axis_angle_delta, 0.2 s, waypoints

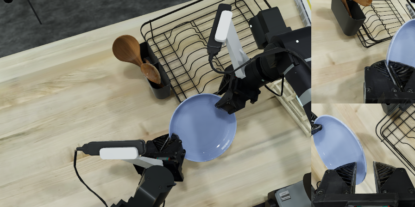R 295 -169 227, 13 48 -87, 80 -57 -20, 31. L 249 -29 193, 72 -55 -42, -39 -82 42, 3. Camera 37 83 1026, 34 -12 -93, -33 -94 0

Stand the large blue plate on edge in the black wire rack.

right position: -0.4 -0.5 -0.7; rotation: -0.82 0.31 -0.49 1.8; gripper: 2.6
left gripper: 0.0
